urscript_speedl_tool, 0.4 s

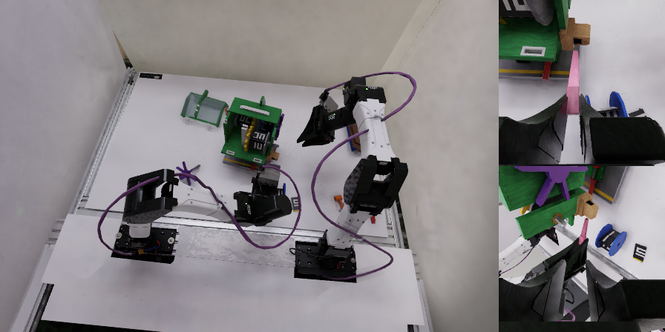R 186 698 464, -70 70 14, 70 71 -8, 27. L 76 810 375, 22 29 93, 97 1 -23, 15. Camera 922, 2 88 47, 100 -2 0

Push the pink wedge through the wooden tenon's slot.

speedl(in_tool([0.000, 0.000, 0.000, 0.00, 0.00, 0.00]), a=5) # right
rq_move(176) # right
speedl(in_tool([0.002, 0.003, 0.005, -0.01, 0.00, -0.03]), a=5) # left
rq_move(255) # left
